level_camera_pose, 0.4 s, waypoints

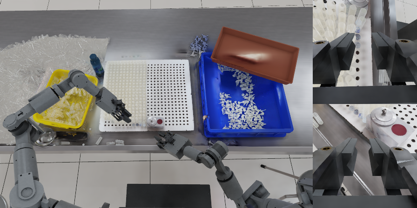R -11 1171 361, -55 67 50, 67 0 74, 17. L -169 1145 454, 57 79 -25, 1 -31 -95, 23. Camera 1271, -2 91 42, 100 2 0
R497793340445567550567500574017 L458786364557579475501469405023

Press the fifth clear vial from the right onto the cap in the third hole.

R497793340445567550567500574018 L443786349521598498512495401030
